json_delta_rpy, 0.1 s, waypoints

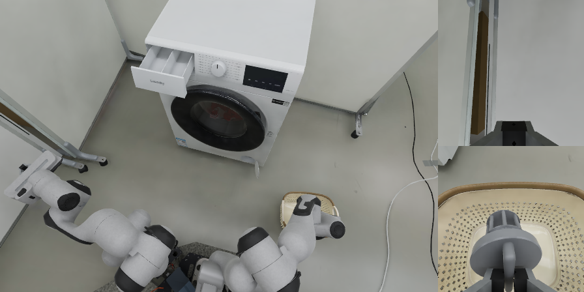R 355 -573 206, 35 7 -93, 15 -99 -2, 8. L 121 647 615, 25 96 -13, -97 25 0, 0. Camera 12 -168 1444, 44 12 -89, 27 -96 0

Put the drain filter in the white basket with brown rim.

{"right": {"position": {"x": 6.6, "y": -8.3, "z": -39.8}, "rotation": {"roll": -0.9, "pitch": 0.8, "yaw": 3.7}, "grip": 0.00}, "left": {"position": {"x": -0.7, "y": 0.1, "z": 0.1}, "rotation": {"roll": 0.0, "pitch": -0.1, "yaw": -0.1}}}
